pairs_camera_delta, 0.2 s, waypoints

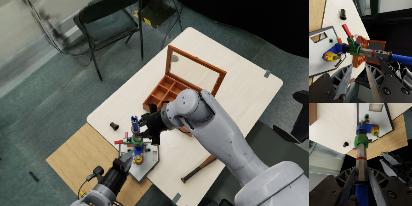R -63 100 751, -71 38 59, 8 88 -47, 26. L -75 186 756, 44 -53 72, 9 -77 -63, 31. Camera 902, 0 -47 -88

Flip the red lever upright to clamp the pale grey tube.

R: position x=-2 y=+1 z=+1 rotation rx=+0.1 ry=+0.7 rz=+0.1 grip=-26 | L: position x=+0 y=+0 z=+0 grip=+1
